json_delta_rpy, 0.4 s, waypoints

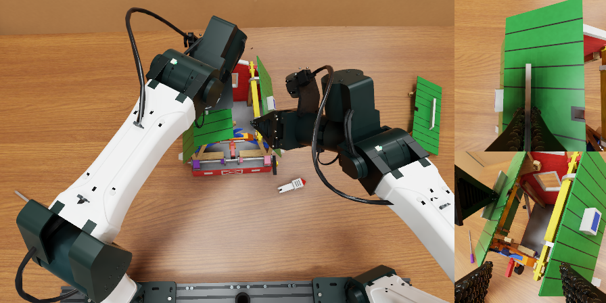R 329 -52 245, 47 62 -62, 35 -78 -51, 60. L 402 72 235, 48 3 -88, 4 -100 -2, 5. Camera 67 33 789, 35 0 -94, -2 -100 0

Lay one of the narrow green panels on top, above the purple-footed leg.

{"right": {"position": {"x": 0.0, "y": -0.1, "z": 0.3}}, "left": {"position": {"x": -4.3, "y": 2.5, "z": 4.2}, "rotation": {"roll": -0.6, "pitch": -0.4, "yaw": 0.1}, "grip": 0.00}}
